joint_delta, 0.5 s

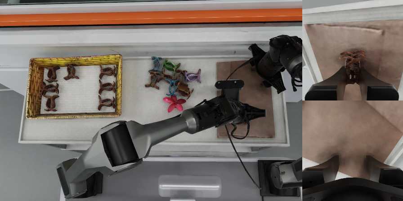R joints 5 103 -57 2 48 67, 310 -270 -59, 4 2 -100, 90 44 5, 51. L joints -68 125 -95 -2 39 -62, 184 -195 -41, 15 -41 -90, 13 91 -39, 19. Camera 3 0 846, 25 8 -96, -2 -100 -9

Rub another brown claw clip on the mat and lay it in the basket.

R502503509492511497499 L561487497507513502481
